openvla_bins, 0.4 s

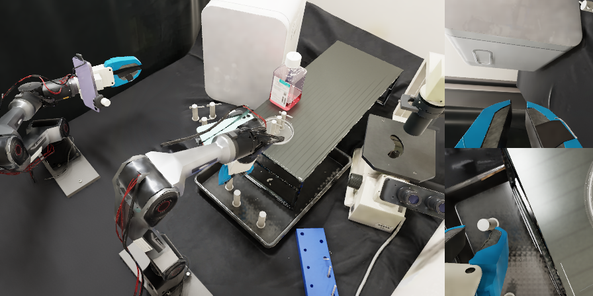R 27 81 976, -10 33 94, 95 -24 18, 38. L -267 -259 1080, 79 -36 49, -4 77 63, 13. Camera 904, 0 -62 -79

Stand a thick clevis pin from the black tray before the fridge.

125 135 143 128 128 128 71 127 127 129 128 127 127 25
